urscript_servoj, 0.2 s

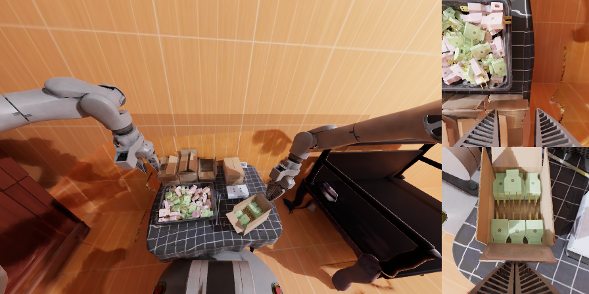R joints 67 -51 -152 -92 32 16 54, 426 -236 86, -17 29 -94, 86 50 0, 0. L joints -36 84 80 -116 15 -49 -78, 471 329 227, 26 0 -97, -15 99 -4, 46. Base. Camera 39 23 649, 83 -2 -55, 0 -100 4
servoj([1.1687, -0.8965, -2.6463, -1.6076, 0.5550, 0.2846, 0.9443]) # right
rq_move(255) # right
servoj([-0.6196, 1.4727, 1.4000, -2.0293, 0.2575, -0.8474, -1.3673]) # left
rq_move(157) # left
set_base([0.000, 0.000, 0.0000])

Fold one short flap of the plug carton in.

servoj([1.1832, -0.8979, -2.6485, -1.6288, 0.5587, 0.2696, 0.9443]) # right
rq_move(158) # left
set_base([0.000, 0.000, 0.0005])
